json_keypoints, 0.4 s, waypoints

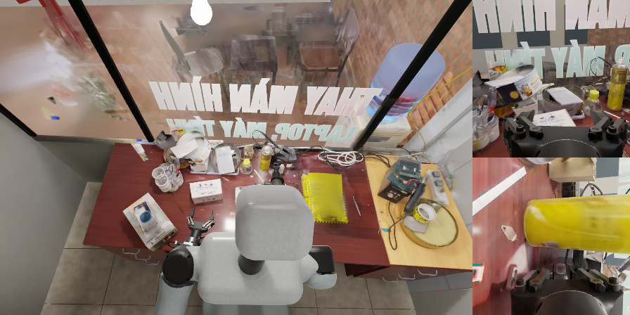R 701 -189 20, 94 -6 -34, 34 2 94, 21. L 297 211 239, 95 -16 -26, -17 -99 -1, 89. Camera -120 22 1423, 52 3 -86, 2 -100 -2
{"right": {"points": [588.7, -182.3, 61.1, 694.3, -189.3, 0.8, 708.4, -188.6, 39.5]}, "left": {"points": [182.3, 230.2, 269.5, 287.7, 157.4, 238.2, 305.7, 265.3, 239.2]}}

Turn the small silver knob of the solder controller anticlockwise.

{"right": {"points": [586.1, -182.3, 47.0, 691.4, -189.4, -13.6, 705.5, -188.5, 24.2]}}
